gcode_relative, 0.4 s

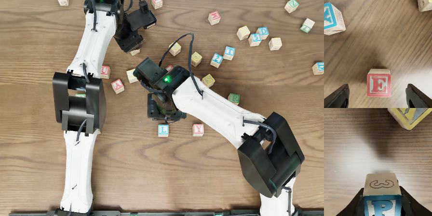R 300 30 66, 5 5 -100, -1 -100 -5, 30. L 544 124 69, 23 -30 -93, -86 -51 -5, 55. Camera 35 63 900, 32 -3 -95, -1 -100 3

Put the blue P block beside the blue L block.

T1 G91 G1 X0.2 Y-0.7 Z-0.9 A0.0 B0.0 C0.0 S14.6
T2 G91 G1 X0.0 Y0.0 Z0.0 A0.0 B0.0 C0.0 S55.4
